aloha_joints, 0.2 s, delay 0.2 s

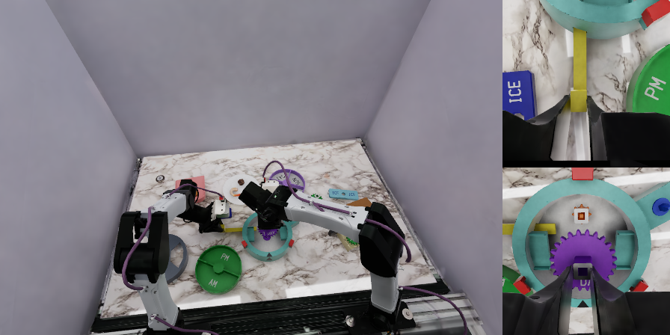R joints 50 111 91 -52 23 49, 299 -7 104, 47 -3 -88, -5 -100 1, 19. L joints -6 109 69 -44 51 84, 333 162 48, -4 -77 -64, -100 5 0, 15. Camera -100 73 882, 65 -4 -76, -9 -100 -2
[-0.113, 1.910, 1.198, -0.770, 0.889, 1.469, 0.15, 0.867, 1.939, 1.591, -0.903, 0.403, 0.854, 0.18]

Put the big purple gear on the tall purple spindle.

[-0.113, 1.910, 1.198, -0.770, 0.889, 1.469, 0.01, 0.875, 1.933, 1.571, -0.887, 0.408, 0.863, 0.06]
